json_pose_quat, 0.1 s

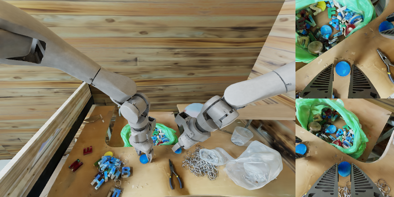R 272 -124 99, 28 20 -94, 57 -82 -1, 38. L 233 44 81, 10 -6 -99, -52 -85 0, 54. Base. Camera -114 22 645, 84 1 -54, 1 -100 0
{"right": {"position": [0.272, -0.124, 0.099], "rotation": [0.056, -0.941, -0.291, -0.165], "gripper": 0.038}, "left": {"position": [0.233, 0.044, 0.081], "rotation": [0.016, 0.961, -0.272, 0.055], "gripper": 0.054}, "base": [0.000, 0.000, 0.000]}

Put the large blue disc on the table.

{"right": {"rotation": [0.056, -0.941, -0.291, -0.164], "gripper": 0.034}, "left": {"position": [0.235, 0.043, 0.081], "rotation": [0.016, 0.961, -0.271, 0.056], "gripper": 0.055}}
